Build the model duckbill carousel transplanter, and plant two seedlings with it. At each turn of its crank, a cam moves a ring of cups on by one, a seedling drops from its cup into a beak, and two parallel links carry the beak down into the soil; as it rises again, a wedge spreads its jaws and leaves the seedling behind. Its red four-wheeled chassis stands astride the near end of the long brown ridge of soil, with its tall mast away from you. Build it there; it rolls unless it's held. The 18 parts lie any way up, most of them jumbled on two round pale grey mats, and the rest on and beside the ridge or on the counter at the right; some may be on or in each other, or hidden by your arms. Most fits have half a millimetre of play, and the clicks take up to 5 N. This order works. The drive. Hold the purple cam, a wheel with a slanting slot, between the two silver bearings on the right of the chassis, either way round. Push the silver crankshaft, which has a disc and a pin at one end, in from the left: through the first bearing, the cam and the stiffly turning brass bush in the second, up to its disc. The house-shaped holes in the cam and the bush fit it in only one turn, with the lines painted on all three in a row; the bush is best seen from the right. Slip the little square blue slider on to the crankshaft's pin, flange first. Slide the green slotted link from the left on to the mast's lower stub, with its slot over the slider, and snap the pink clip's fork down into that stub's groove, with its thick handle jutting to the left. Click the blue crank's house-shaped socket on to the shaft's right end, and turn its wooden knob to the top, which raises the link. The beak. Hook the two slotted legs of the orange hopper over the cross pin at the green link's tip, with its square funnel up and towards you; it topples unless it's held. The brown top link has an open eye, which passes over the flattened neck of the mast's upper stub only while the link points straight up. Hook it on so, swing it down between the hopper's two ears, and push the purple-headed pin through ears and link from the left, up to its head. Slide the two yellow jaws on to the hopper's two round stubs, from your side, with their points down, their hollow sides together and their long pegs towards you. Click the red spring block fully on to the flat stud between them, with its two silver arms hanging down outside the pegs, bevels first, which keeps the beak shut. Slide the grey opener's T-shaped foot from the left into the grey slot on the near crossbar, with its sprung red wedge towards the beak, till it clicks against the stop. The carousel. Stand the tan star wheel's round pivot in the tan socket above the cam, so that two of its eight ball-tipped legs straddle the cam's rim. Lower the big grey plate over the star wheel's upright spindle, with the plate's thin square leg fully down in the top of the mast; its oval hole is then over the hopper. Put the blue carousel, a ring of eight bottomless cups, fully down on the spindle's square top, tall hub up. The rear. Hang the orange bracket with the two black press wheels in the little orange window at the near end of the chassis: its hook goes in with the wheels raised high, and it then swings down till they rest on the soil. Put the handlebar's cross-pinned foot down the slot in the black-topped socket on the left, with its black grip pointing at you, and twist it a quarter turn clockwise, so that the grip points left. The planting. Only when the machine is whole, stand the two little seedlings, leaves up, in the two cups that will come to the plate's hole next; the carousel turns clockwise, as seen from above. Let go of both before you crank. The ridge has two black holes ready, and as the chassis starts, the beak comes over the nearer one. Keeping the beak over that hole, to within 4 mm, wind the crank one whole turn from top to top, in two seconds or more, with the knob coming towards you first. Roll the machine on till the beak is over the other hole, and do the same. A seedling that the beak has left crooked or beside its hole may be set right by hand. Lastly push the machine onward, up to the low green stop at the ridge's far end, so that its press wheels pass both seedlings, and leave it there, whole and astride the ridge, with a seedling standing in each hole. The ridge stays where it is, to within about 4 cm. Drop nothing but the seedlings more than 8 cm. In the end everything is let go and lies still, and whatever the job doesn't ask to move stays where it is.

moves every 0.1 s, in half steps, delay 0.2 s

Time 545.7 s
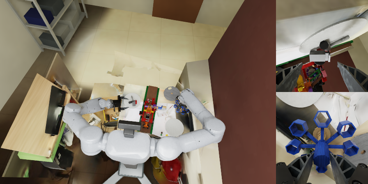C561 R601809391518597518429500571027e609715311 L488825401589540520495466594066e399743345

hold
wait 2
R497498488 L507504501500500500492
R492498477 L517508503500500500492
R490498472 L524510505499500498495
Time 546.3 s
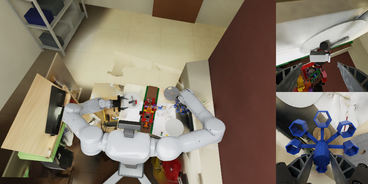C561 R601809390518597518429500571027e609715311 L487826401589540520495466594065e399743344

R491498471 L522508505
R495498478 L515506504
R495502478 L512504503
R491504475 L511504504
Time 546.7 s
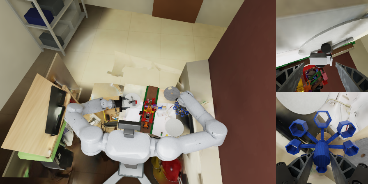C561 R599808386518597518429500571027e610715307 L491827402590540519495466594059e401745346

R491506471 L513504505
R491506471 L514504507
R491504469 L513504505
R489504470 L513506505
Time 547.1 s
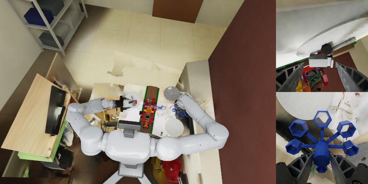C561 R597808382518597518429500571027e611716304 L493828402590540519495466594059e402746346

R490506474 L513506505
R492510473 L511504504
R491512471 L508502503
R491516469 L506502504
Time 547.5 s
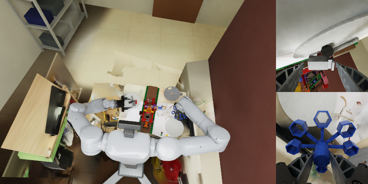C561 R595809376518597518429500571027e612716300 L495829403590540519495466594059e404747347

R490516472 L508502503
R490516472 L508502503
R490516472 L508502503
R489516470 L506502504
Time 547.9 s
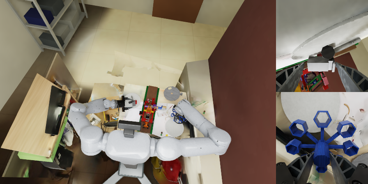C561 R593811371518597518429500571027e612717296 L496830403590540519495466594059e405748347

R487516471 L504500505
R488518473 L502500504
R490518472
R489516470
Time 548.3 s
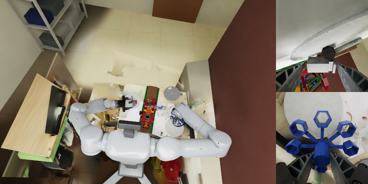C561 R591814366519597518429500571027e612717294 L497830403590540519495466594059e406748348

R489516470
R487516471
R490516472
R489520474
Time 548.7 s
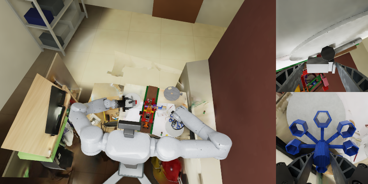C561 R589817361519597518429500571027e613718292 L497830403590540520495466594059e406748348

R492522477
R490520478
R492518482
R492516482
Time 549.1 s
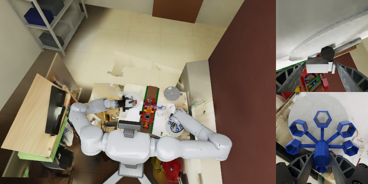C561 R588820357519597518429500571027e613718290 L497830403590540520494466594059e406748348

R493516484
R493514485
R494512487
R496512491
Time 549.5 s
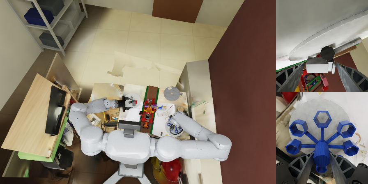C561 R587823354518597518430500571027e613719290 L497830403590540520494466594059e406748348

R498514495
R498514496
R499512498
R499512498
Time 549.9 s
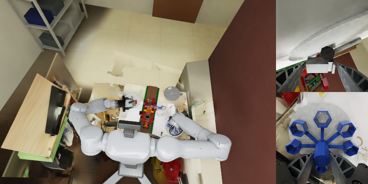C561 R586825353518597518430500571027e613719291 L497830403590540520494466594059e406748348

R499510498
R498510496
R499508498
R499508498
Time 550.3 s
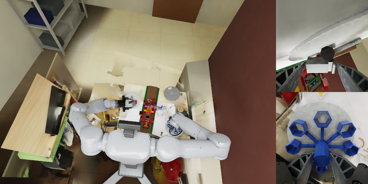C561 R586826353518597518430500571027e613719292 L497830403590540520494466594059e406748348

R499508498
R498510496
R498510496
R499508498
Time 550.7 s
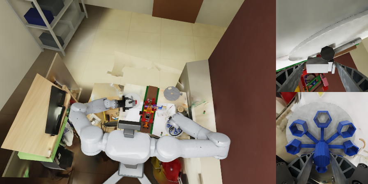C561 R586827353518597518430500571027e613719293 L497830403590540520494466594059e406748348

R499506498
R499506498
R499508498
R499510498
